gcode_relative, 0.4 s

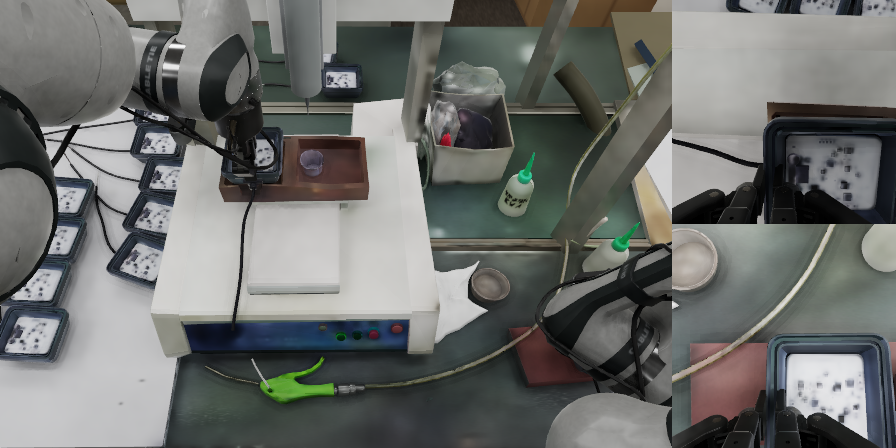R 327 -459 59, 24 2 -97, 10 -100 0, 11. L 556 134 268, 0 0 -100, 100 3 0, 11. Camera -18 -18 947, 56 0 -83, 0 -100 0

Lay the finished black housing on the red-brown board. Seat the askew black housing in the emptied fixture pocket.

T1 G91 G1 X-0.4 Y-0.3 Z-8.4 A0.0 B0.0 C0.0 S0.0
T2 G91 G1 X0.0 Y-0.5 Z-10.6 A0.0 B0.0 C0.0 S0.4
